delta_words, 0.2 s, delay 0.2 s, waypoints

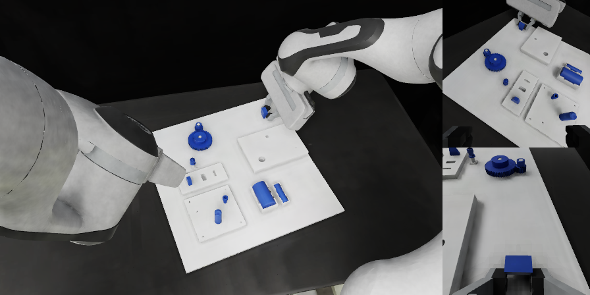R 132 776 674, -55 82 -16, -29 0 96, 19. L -127 626 415, 39 87 31, 79 -14 -60, 78. Camera 796, 0 81 58, 100 0 0

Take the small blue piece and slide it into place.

R left 1 up 12 near 5 close 19 L right 9 down 1 away 6 tipaway 2 cw 4 tipright 1
